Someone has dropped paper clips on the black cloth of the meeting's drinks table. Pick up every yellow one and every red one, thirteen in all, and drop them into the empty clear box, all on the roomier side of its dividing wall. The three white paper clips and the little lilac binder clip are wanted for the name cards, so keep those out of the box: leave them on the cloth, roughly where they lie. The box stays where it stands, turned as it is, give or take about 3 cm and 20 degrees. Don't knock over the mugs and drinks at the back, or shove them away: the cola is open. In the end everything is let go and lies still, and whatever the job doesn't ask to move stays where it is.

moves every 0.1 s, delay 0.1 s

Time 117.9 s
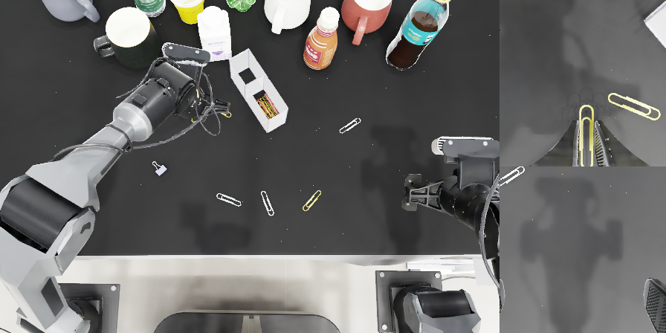C576 R577690291500590544600501497098 L476718332507597525599497485009

L522469501506487496500
L527468500505486496500
L529469500505485495500
L531472500505485495500
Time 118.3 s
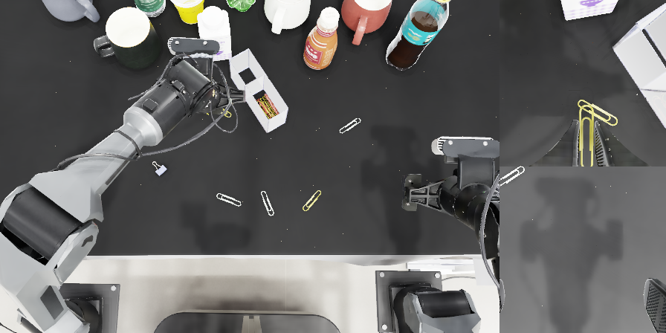C576 R577690291500590544600501497098 L484708333507594532600493499009

L532477501505484496500
L534484501504485497500
L532492500503486498500
L524499499502490499500
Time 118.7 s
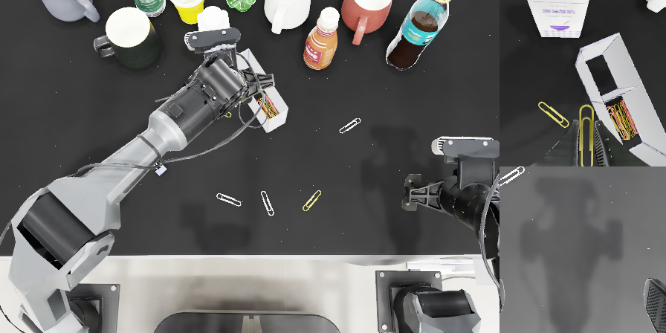C576 R577690291500590544600501497098 L496697334506591541598487515009

L520505500502491499500
L517509501502492499500
L516511501501492499500
L514511501501494500500
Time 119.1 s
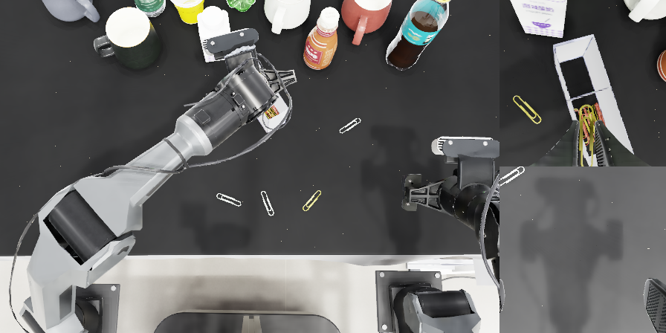C576 R577690291500590544600501497098 L504697334504589544595483524009

L510510501501495500500
L507511500501496500500
L505512501501496500500
L505514501501495500500
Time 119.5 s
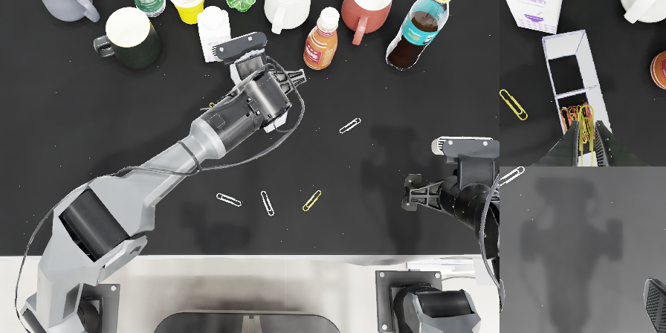C576 R577690291500590544600501497098 L507698334503589546594481530009

L506515501501495500500
L507514501501496500500
L505511501
L504508502
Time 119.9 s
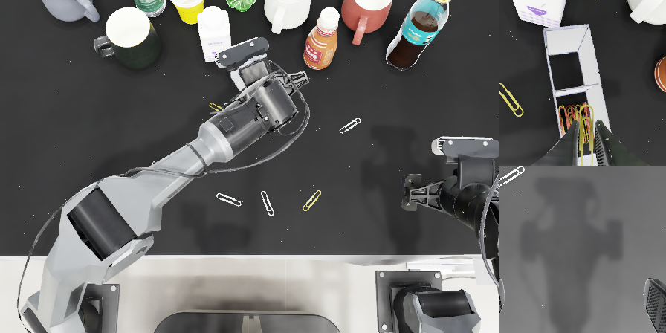C576 R577690291500590544600501497098 L508701334500588547592481535009

L503506502
L503506502
L503507502
L503507502
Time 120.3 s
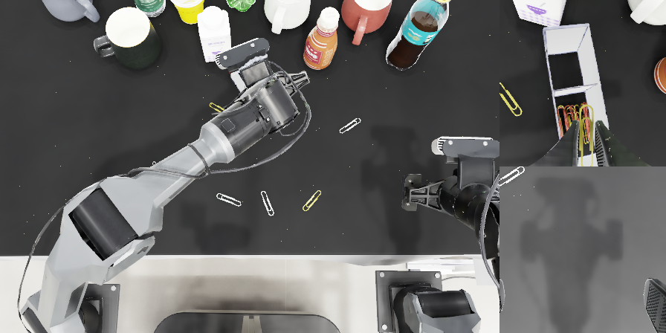C576 R577690291500590544600501497098 L508701334500588548591481536009

L502506501
L501503501
hold
hold
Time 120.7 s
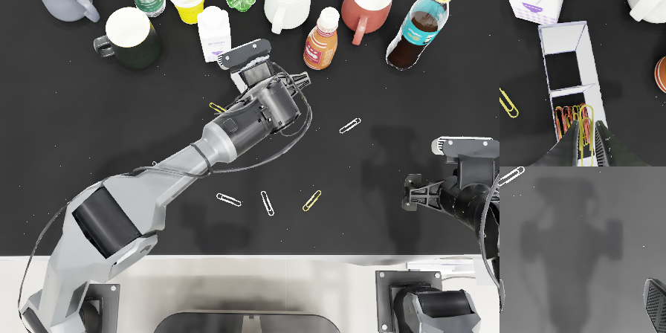C576 R577690291500590544600501497098 L509702334500588548592481535009

hold
L500500500500500500511
L500500500500500500511
L500500500500500500507
hold
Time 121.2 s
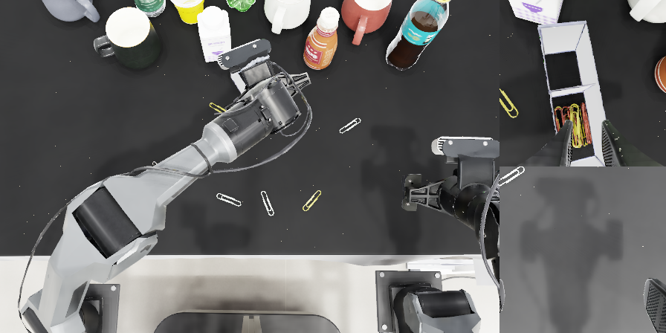C576 R577690291500590544600501497098 L509702334500588548592481535019

hold
hold
L503497493499506501500
L506493487498512502500
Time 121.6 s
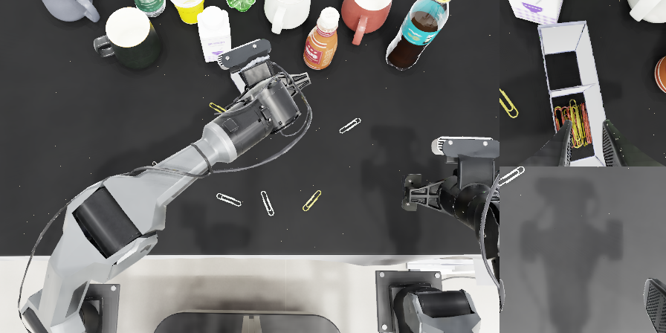C576 R577690291500590544600501497098 L509702334500588548592481535020

L511492476497518504500
L515490467496521504500
L517493461495522504500
L517497459494522505500
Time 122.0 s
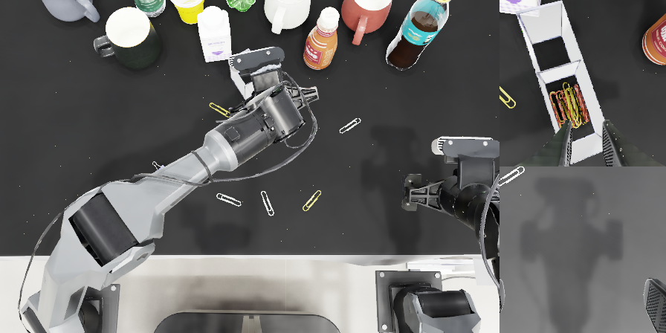C576 R577690291500590544600501497098 L512701329504589546597485521020

L515501460494522505500
L514504460494522505500
L513506460494522506500
L514506461494522505500
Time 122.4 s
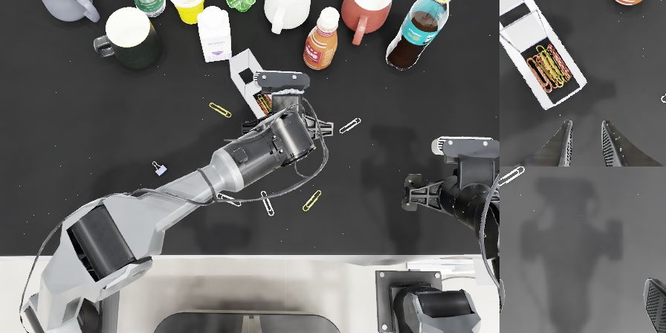C576 R577690291500590544600501497098 L518702316510592538599491494020

L514507461494522505500
L513508461494522505500
L513510461494522505500
L512512461494522505500
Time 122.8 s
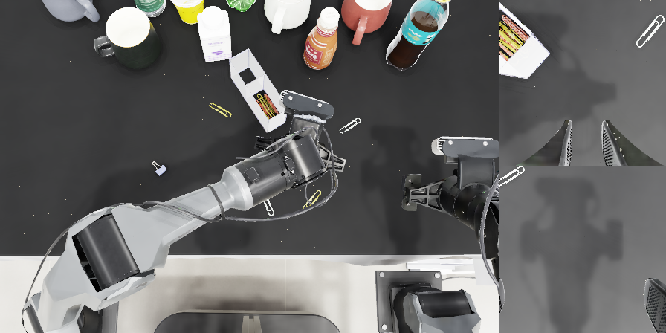C576 R577690291500590544600501497098 L524705305514594530595496470020

L512516462494522506500
L511518466494520506500
L507516474495515505500
L504516479495512504500
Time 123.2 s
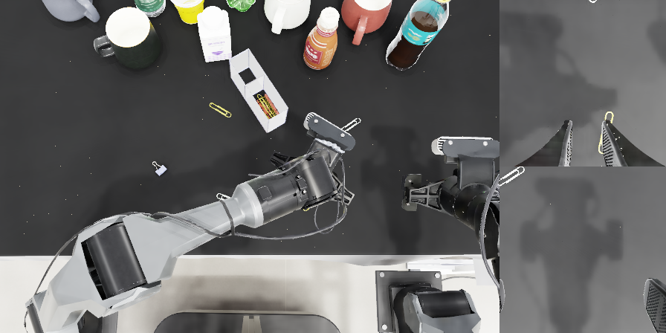C576 R577690291500590544600501497098 L528708295515596523586499449020

L502515483496510503500
L502516485496509503500
L502515487497508503500
L502512489497506502500
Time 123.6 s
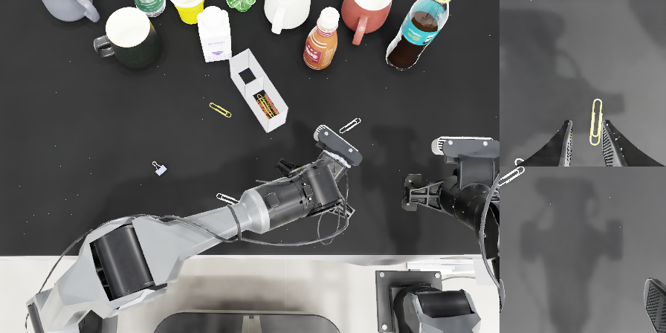C576 R577690291500590544600501497098 L529712291514597519580500440020

L501511492497504501500
L500511494497503501500
L499512495497503501500
L498513495498502501500
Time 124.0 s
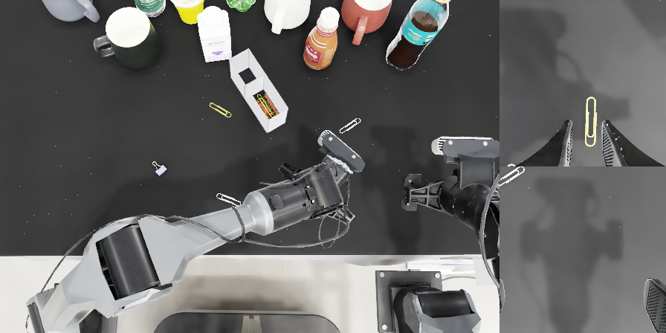C576 R577690291500590544600501497098 L530715289514597517577500437020

L498511496
L498508497
L498505497
L498503497
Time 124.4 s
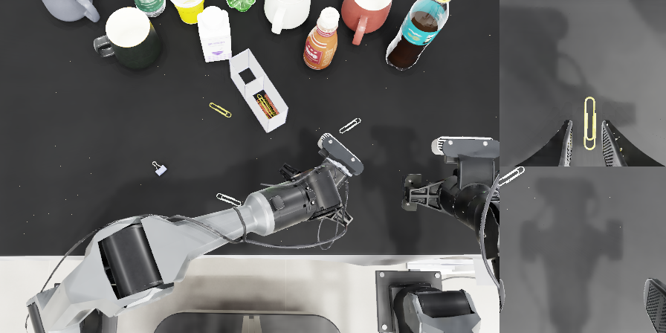C576 R577690291500590544600501497098 L530717289514598517577500436020

L498503497
L499502497
L499501498
hold
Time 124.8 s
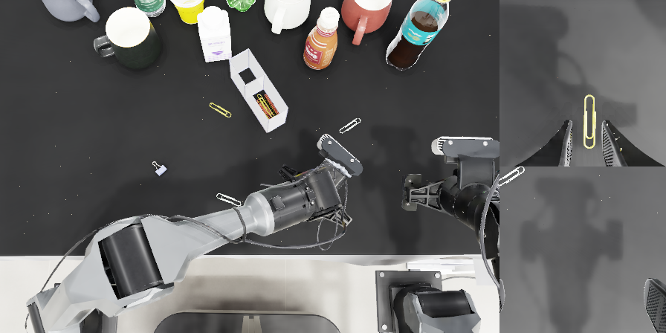C576 R577690291500590544600501497098 L530718288514598516577500436020

hold
hold
hold
L500507499500501500500
L501514498
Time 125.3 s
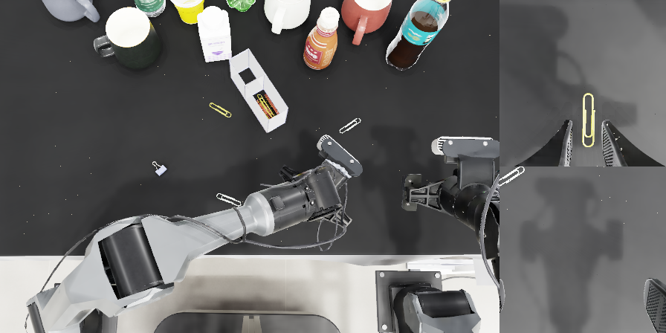C576 R577690291500590544600501497098 L529718288514598516576500435020

L502517498
L502517499
L502516500
L502516500
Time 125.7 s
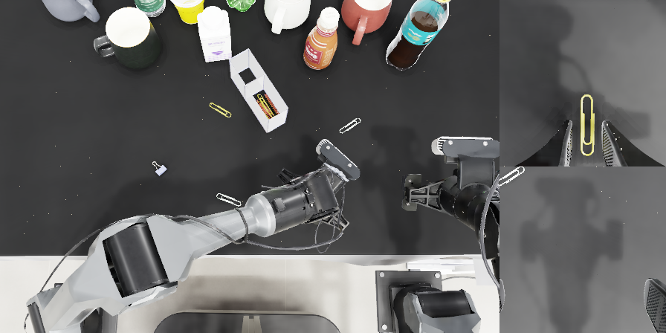C576 R577690291500590544600501497098 L529723287514598515576499435020

L501512501500500499494
L500508501500500500494
L498508500
L497508500
